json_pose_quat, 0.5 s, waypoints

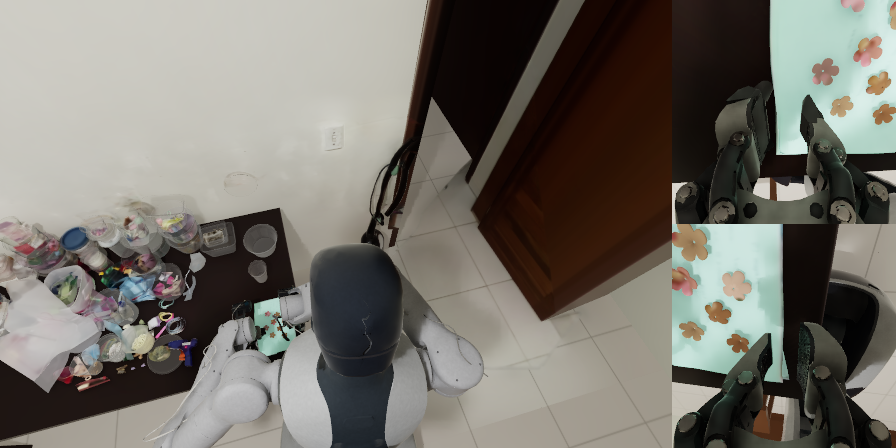R 258 179 30, 4 13 -99, 17 -98 -12, 20. L 233 325 32, 21 -3 -98, 17 -98 7, 21. Camera -110 32 1349, 52 -3 -85, -8 -100 -1
{"right": {"position": [0.258, 0.179, 0.030], "rotation": [0.062, -0.994, -0.084, -0.026], "gripper": 0.020}, "left": {"position": [0.233, 0.325, 0.032], "rotation": [0.026, 0.990, 0.091, 0.103], "gripper": 0.021}}

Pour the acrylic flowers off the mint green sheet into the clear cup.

{"right": {"position": [0.254, 0.181, 0.021], "rotation": [0.062, -0.994, -0.084, -0.027]}, "left": {"position": [0.227, 0.327, 0.022], "rotation": [0.028, 0.990, 0.095, 0.099], "gripper": 0.020}}
